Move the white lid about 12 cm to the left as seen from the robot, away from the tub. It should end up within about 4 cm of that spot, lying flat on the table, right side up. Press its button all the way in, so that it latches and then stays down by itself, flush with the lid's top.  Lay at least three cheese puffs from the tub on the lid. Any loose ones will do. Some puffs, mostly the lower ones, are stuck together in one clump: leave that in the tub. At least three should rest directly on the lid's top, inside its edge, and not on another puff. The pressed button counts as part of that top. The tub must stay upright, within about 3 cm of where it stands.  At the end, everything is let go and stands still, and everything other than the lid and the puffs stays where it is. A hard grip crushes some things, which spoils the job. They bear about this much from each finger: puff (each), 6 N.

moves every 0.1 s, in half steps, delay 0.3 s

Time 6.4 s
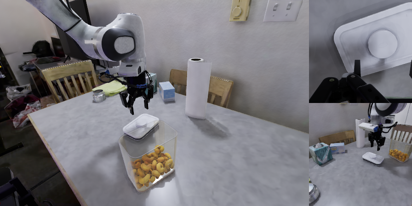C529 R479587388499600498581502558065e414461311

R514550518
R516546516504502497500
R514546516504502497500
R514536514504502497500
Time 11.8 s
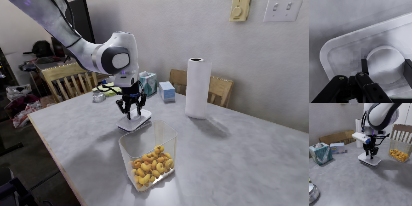C529 R469598401500600500581500559049e413467319

R473508533
R482512530
R484514530
R486516530
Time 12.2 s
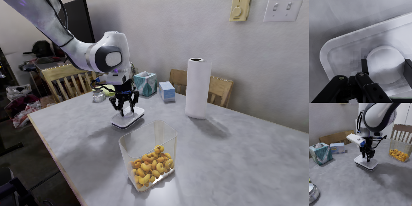C529 R461598406500600500581500559049e410467322

R490520527
R495526526
R501528524
R505532523
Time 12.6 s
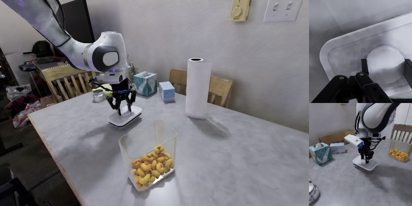C529 R458598408500600500581500558049e409467323

R507534523
R509530521
R509526521
R509520521
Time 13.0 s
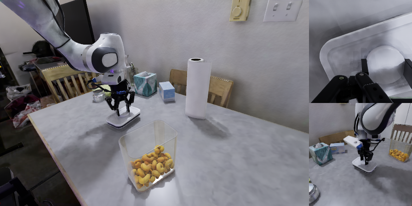C529 R456600408500600499581501558049e409468323

R511518524502502500515
R509516521502502500515
R506512515502500500515
R503508508500500500508
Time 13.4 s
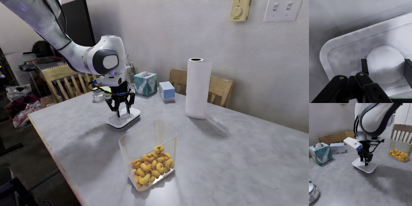C529 R457602409500600499581501558049e410469324

R500506502
R496502497
R497500496
R497498496
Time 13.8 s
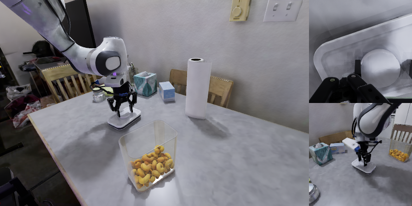C529 R458603412500600500582500558064e410472326

R497498496
R497498496
R499498496
R499498496
R499498496
R499498496
R499498496
R499498496
R499498496
R499498496
R499498496
R498498498
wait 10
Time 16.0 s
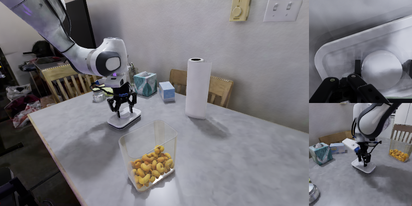C529 R458604411500600499582501558064e410472326

R500492500
R500484500
R500476500
R500470500
R500474498
R500480498
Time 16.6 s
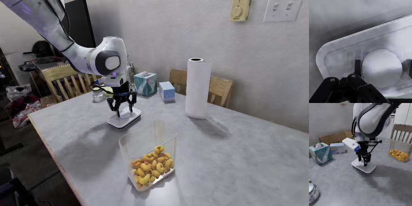C529 R458602411500600499582501558064e410471325

R498490498500500500460
R498498498500500500460
R500502500500500500460
R500502500500500500460
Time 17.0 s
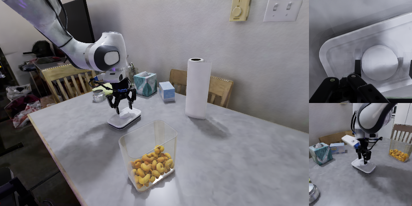C529 R458598411500600499582500558061e409469324

R502502502502500500460
R502502502502500500469
R502502502502500500479
R502502502502500500489
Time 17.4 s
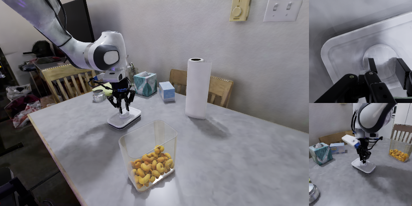C529 R457598411500600499582501558021e409469324

hold
hold
hold
hold
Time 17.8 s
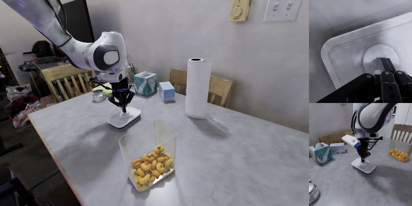C529 R457598411500600499582501558000e409469324

hold
hold
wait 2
R498506502
R498510502
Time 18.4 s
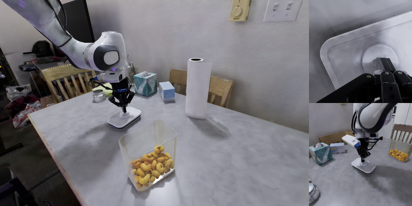C529 R458598411500600499582500558000e409469324

R498516502
R500520502
R499526504
R501530506
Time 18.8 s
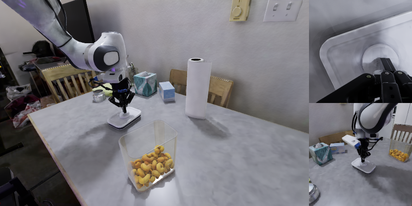C529 R458599411500600500582500558000e409469324

R501532506
R503534508
R505540511
R506546513
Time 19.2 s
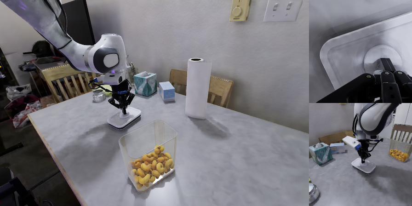C529 R457600410500600500582500558000e409469324

R506548513
R506550515
R508550515
R508548517
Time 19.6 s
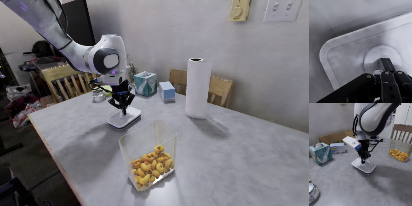C529 R457601410500600500582500558000e410470325

R510544517
R510538517
R510532517
R508530517
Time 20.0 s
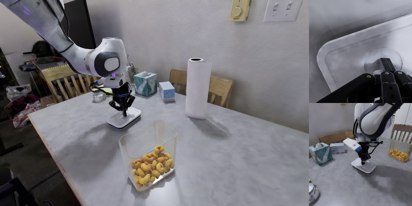C529 R457604410500600500582500558000e410471325

R508530517
R508530517
R508530517
R508530515
R508530515
R508510515
R508490513
R514462498498502502537
R519434480498504502537
R530418443496508503534
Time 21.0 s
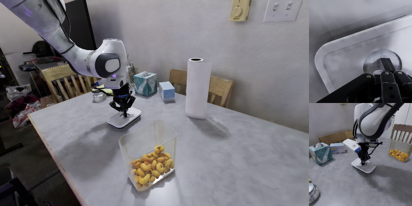C529 R458604411500600500582500558000e410471325

R536408410493512507524
R540408384491514509515
R541408370491514509506
R538410366491514509500
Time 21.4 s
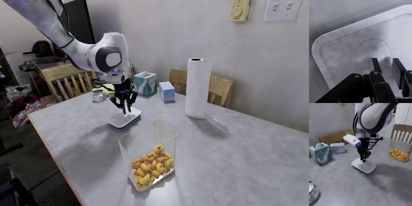C529 R462596408500600501584499554031e410467321

R534412367493514509500
R529414371493512509500
R529414375495512509500
R525422386495512509500
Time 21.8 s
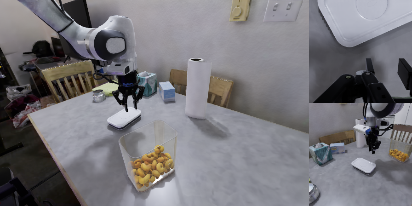C529 R472584390498600497589503546037e409458312

R522432398495510509500
R518440410497508510500
R518452414497506508500
R520458414497506508500
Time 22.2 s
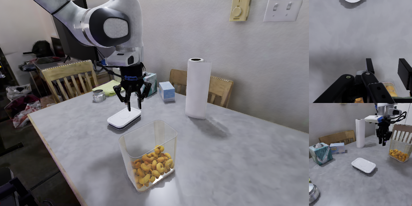C529 R478573373496600495592506539037e406451303

R522464412497504508500
R524472410499502508500
R526478409499500506500
R526484411
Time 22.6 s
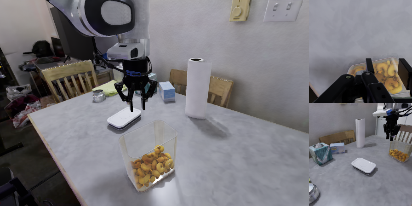C529 R483567361494600494594508534037e405448297

R514486437501498506500
R511488445501496504500
R510490453501496504500
R510492455
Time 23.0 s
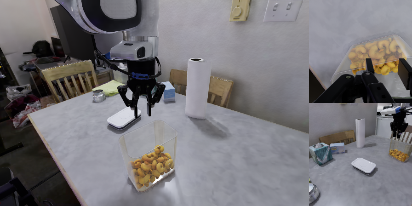C529 R488566348493600493594509533037e404446293

R512492457
R510492467
R510492473
R507492479
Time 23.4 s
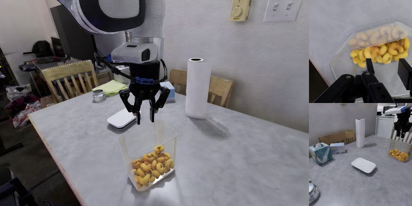C529 R490566341492599493594510533037e404446291

R507492481
R509492481
R509492481
R509490481
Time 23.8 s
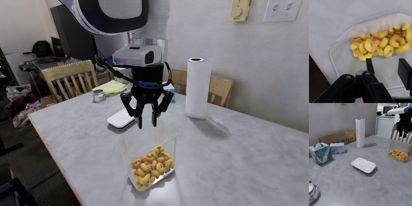C529 R492567337492599493594510533037e405445290

R508490485
R505490491
R503490494
R502490498
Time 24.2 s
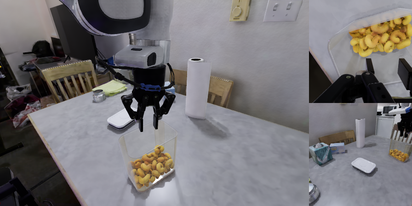C529 R493567335491599493594511533037e405445290

R502490498
R502492500
R500494500
R498496502
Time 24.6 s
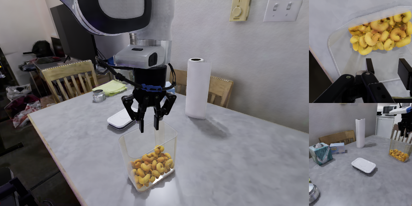C529 R493566334492599493594510534037e405445290

R496500501
R496502501
R496502501
hold
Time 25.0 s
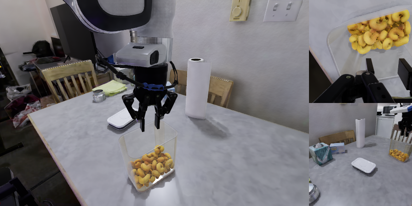C529 R494565334492599494593510534037e404445289

hold
hold
hold
hold
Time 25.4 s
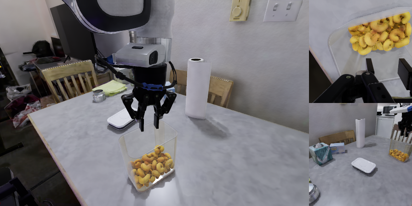C529 R493566334491599494593510535037e404445290

hold
R491510493488510502500
R484520486475518505500
R480530481463528505500
R487538480453530504500
R498546482455528502500
R510550485460524501500
R522564489470516498500
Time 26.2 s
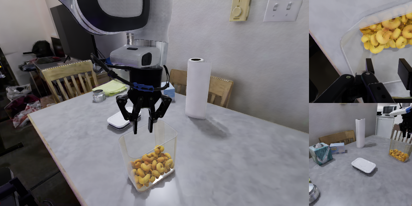C529 R487568332485598484595518524037e405446291

R528576490478510495500
R531588492485506494500
R535590497489502492500
R536582501493502491500
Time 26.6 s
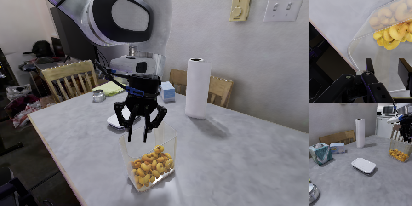C529 R484575330480594473596524512037e409450297

R536572503493500491500
R534562502495500491500
R534552504495500491500
R532546504495500491500
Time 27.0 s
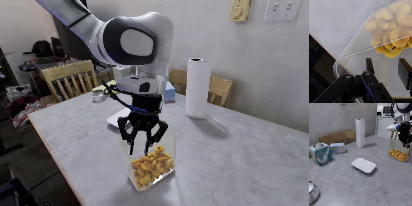C529 R485586329479593470596525510037e413454301

R531538506497500492500
R529534506497500492500
R528532504497502494500
R528532504497502494500
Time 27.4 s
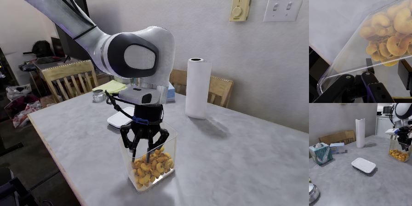C529 R485592329480593470596524511037e416456303

R528534504497502494500
R527532506497502492500
R526528505497502492500
R526522505499500492500
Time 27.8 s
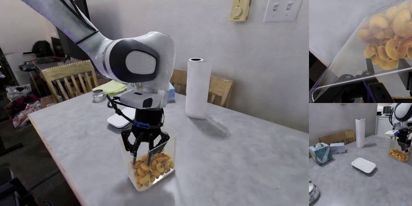C529 R486594329480593469596525510037e417458304

R525518507499500494500
R523514507499500494500
R524514505499500494500
R520514505497500494500
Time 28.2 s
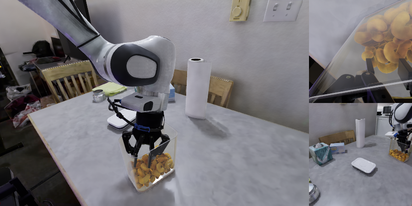C529 R486596329480593469597524510037e418459304

R516512500
R510508499
R504502501
hold
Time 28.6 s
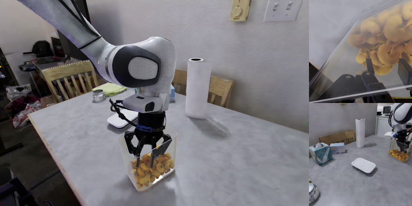C529 R488597329482593469597522510037e418460305

R498496502
R496496501
R496496501
R496496499
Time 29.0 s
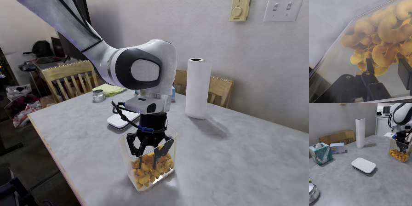C529 R489598329483593468597521510037e419461306

R496496499
R496496497
R496496497
R496496497
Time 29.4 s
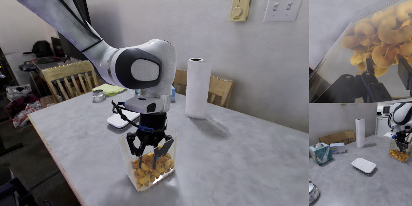C529 R489598330483593468597521510037e419461306

R496496499
R496496499
R496496499
R496496497
R496498497
R496498497
R494500497
R495500495
R499504496
R503508496
R504512497
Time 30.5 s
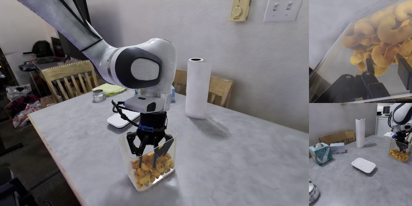C529 R489598330483593468597521510037e419460305

R506516499
R506518499
R506520501
R504522501
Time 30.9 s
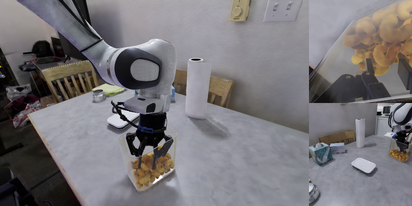C529 R489598329483593468597521510037e419460305

R504522501
R502522500
R502520500
R506518503
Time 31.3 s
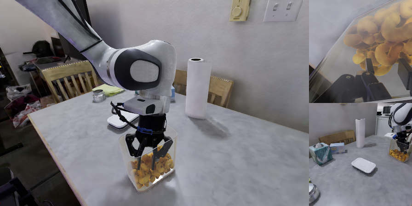C529 R488599328482593468597522509037e419460305

R508516503
R508516503
R508516503
R508516503
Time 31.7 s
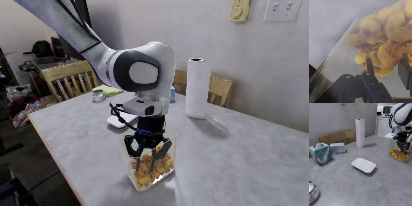C529 R488599328482593468597522509037e419460305

R508514503
R506512503
R506510503
R506504503
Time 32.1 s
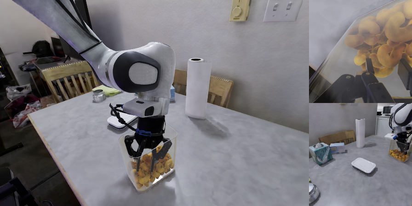C529 R488600328483593468597521510037e419461305

R506500503
R506500503
R506500503
R504500503
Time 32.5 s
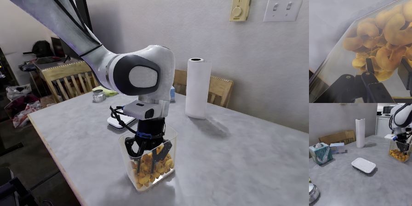C529 R488601328483593468597521510037e420461306

R504500503
hold
hold
hold
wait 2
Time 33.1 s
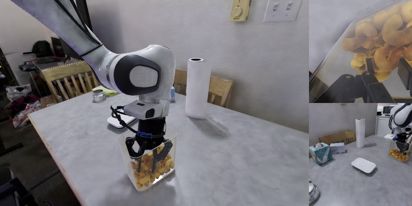C529 R488601328483593468597521510037e420461306

hold
R500498500500502502494
R500498500500502502494
R498498500
R496500497
R496500497
R496498497
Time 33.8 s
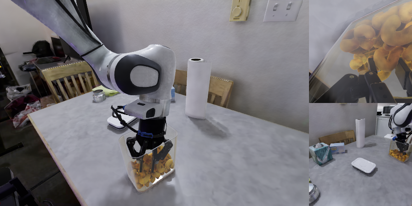C529 R489601329483593468597521510031e420461306

R496498497
hold
hold
hold
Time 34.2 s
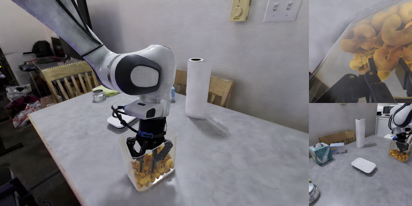C529 R489601328483593468597521510031e420462306

R496496499
R494492499
R492488499
R490482499
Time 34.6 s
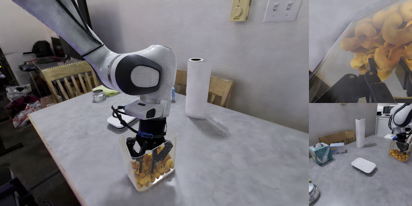C529 R489601328482593468597522509031e420462306

R492476501
R492470503
R495462505
R497458508
R499454510
R499454510
